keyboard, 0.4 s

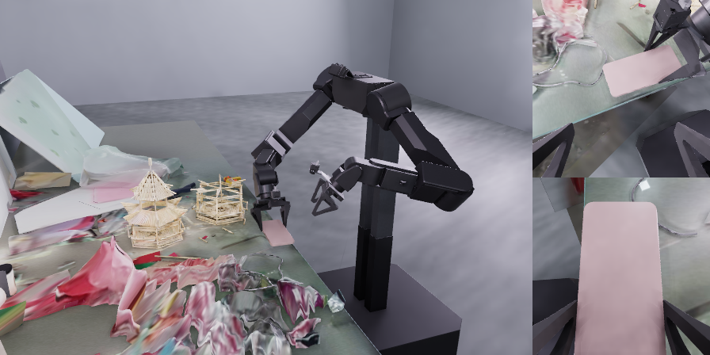R 23 747 1570, 15 83 -54, -96 0 -28, 79. L 153 637 1488, -67 74 4, 6 -1 100, 99. Camera 791, 0 34 94, 100 0 0

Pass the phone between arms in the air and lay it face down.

R> a1 f24 q1 j1 x15 L> r1 s1
